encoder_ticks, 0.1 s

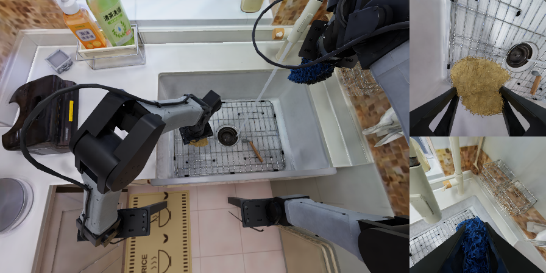R joints 2 84 88 -55 31 18, 373 -326 287, 55 -51 -67, -53 -83 19, 30. L joints -43 130 80 -41 0 -59, 288 -14 -67, 0 1 -100, 28 -96 -1, 68. Camera 77 -12 583, 31 -5 -95, -7 -100 3
2072,3008,3048,1423,2406,2255,30,1563,3524,2958,1583,2048,1382,68

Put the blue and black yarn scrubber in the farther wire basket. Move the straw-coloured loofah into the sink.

1996,2976,3090,1437,2468,2366,25,1555,3635,2964,1689,2051,1373,62
